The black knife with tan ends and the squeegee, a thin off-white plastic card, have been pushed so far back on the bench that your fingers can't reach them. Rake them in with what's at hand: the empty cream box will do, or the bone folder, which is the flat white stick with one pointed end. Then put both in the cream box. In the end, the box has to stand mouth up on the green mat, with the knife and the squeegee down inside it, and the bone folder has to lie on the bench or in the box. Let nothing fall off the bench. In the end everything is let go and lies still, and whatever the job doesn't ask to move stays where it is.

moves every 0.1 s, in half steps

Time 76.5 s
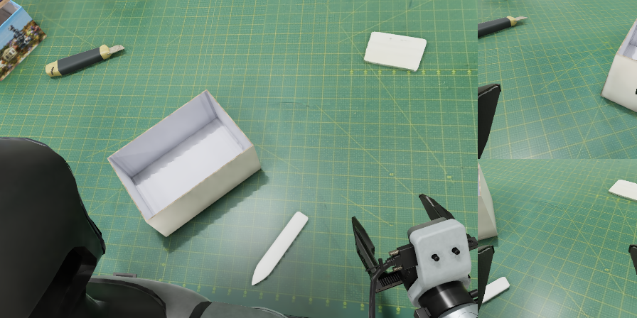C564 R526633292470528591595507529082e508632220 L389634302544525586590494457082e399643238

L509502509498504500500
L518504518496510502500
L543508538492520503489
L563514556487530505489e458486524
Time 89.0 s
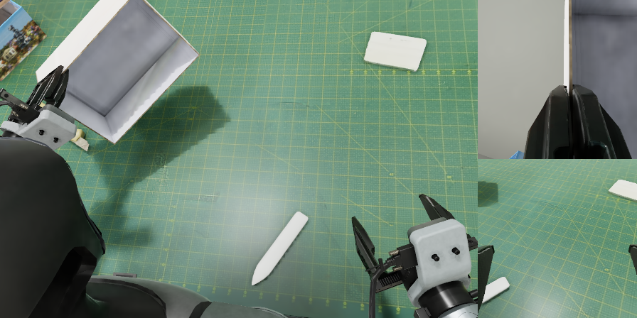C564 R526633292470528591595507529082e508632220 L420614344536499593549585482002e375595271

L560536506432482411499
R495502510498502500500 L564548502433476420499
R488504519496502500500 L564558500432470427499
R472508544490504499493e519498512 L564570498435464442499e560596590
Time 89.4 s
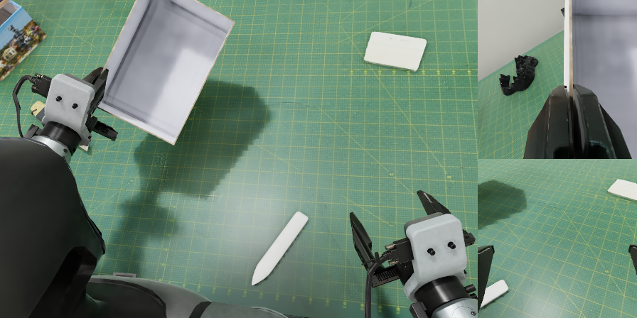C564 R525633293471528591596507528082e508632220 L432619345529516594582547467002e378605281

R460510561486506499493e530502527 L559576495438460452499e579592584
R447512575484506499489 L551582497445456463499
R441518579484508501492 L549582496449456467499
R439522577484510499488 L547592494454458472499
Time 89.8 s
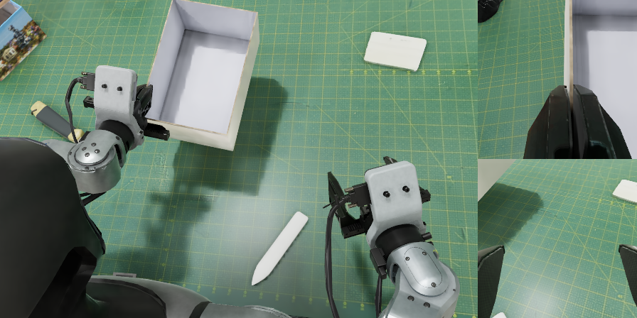C564 R517633308477535591597507522067e514635231 L446633344514543589597511479002e395622295

R441526571482510498492 L541596494460462478499
R440528565482508496488e509520599 L526588496471470485499
R440532561482508496491e495516596 L512580499483478490499
R437532556484506497488 L504562498490488495499
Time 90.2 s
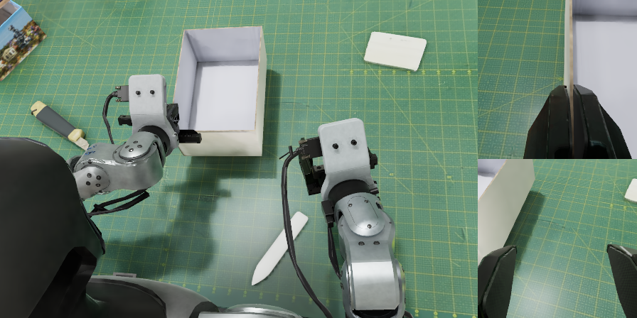C564 R507636321483541590599506515053e515639249 L450647343504556583600502494002e404629295

R434528558484508495492 L506552497496494496499
R435528554481510492488 L504536496
R427526552478508494492 L505530494
R423524549476510494493 L505518494
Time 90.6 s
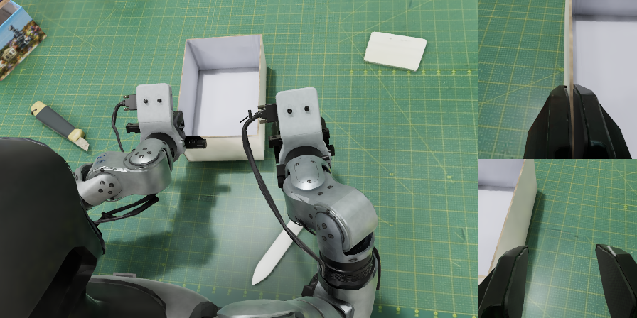C564 R499639331492548587600504507040e510639264 L450652344502556583600502496002e405632294

R421522551476514494500 L507516495
R426532545476512494500 L507512493496500496527
R436538540478512494500e464486543 L505512492496500496527
R463532527487510493500e496488520 L505512492496502498519e503514490
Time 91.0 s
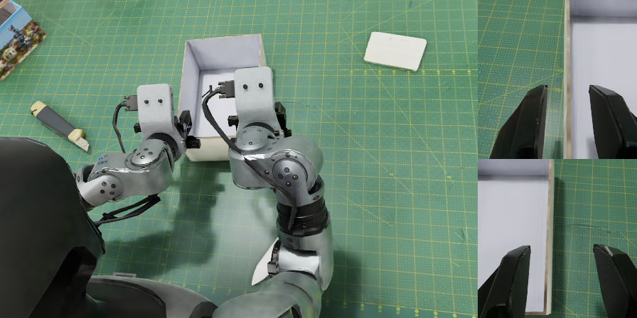C564 R486645339501561579600502497037e500638276 L450653344502556583600501496026e405632293

R480520516494504495500 L505512492e505514490
R485506507 L503504494
R487498505
R489492505
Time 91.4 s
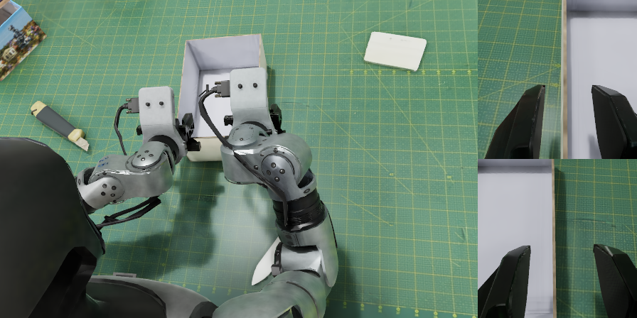C564 R485648340503563577600501495037e501637276 L451654343503556583600501496027e405634292

R491490505
R491490505
R491490505
R494492503
